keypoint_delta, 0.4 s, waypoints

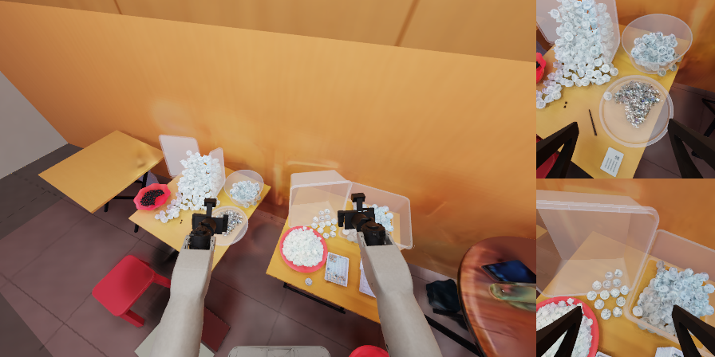R 345 720 442, 7 61 79, 99 -13 1, 89. L -228 745 432, -7 63 77, 99 13 -1, 89. Base. Camera 1015, 0 76 66, 100 0 0

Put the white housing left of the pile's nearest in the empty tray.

R500500500504500500496501500 L500500500 B520496510
